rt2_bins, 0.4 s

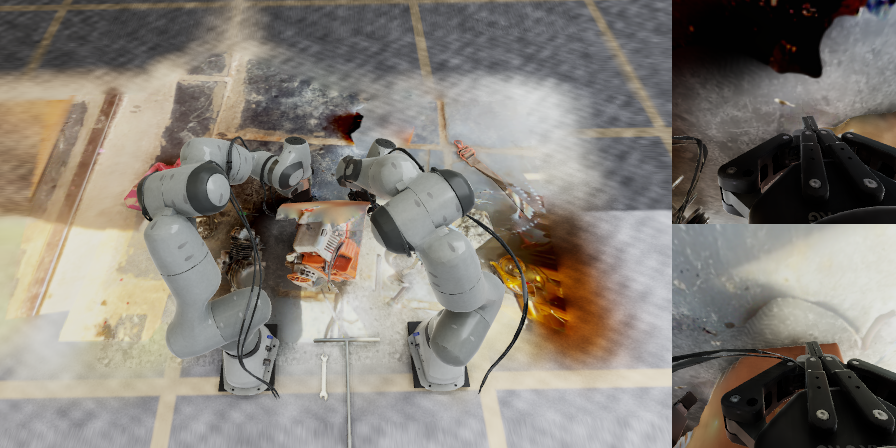R 467 -74 35, -20 20 -96, -52 -85 -7, 0. L 459 140 27, -30 0 -95, 9 -99 -3, 0. Camera -193 16 1232, 46 0 -89, -2 -100 -1

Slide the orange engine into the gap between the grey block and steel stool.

0 123 128 128 128 128 128 255 123 128 128 128 128 128 255
